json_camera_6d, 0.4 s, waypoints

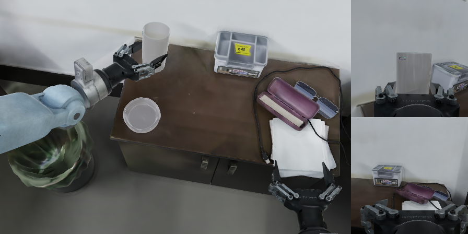R 279 99 859, 5 -76 65, 100 3 -3, 104. L -51 -182 1015, 72 -53 46, 70 60 -40, 69. Camera 1384, 0 -40 -92
{"right": {"position": [0.279, 0.099, 0.859], "rotation": [-0.003, -0.651, -0.759, 0.999, 0.033, -0.033], "gripper": 0.104}, "left": {"position": [-0.051, -0.182, 1.015], "rotation": [0.062, -0.603, -0.796, 0.696, 0.597, -0.398], "gripper": 0.069}}

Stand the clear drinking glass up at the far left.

{"right": {"position": [0.279, 0.099, 0.859], "rotation": [-0.003, -0.651, -0.759, 0.999, 0.033, -0.033], "gripper": 0.104}, "left": {"position": [-0.060, -0.194, 1.033], "rotation": [-0.020, -0.405, -0.914, 0.650, 0.690, -0.319], "gripper": 0.050}}
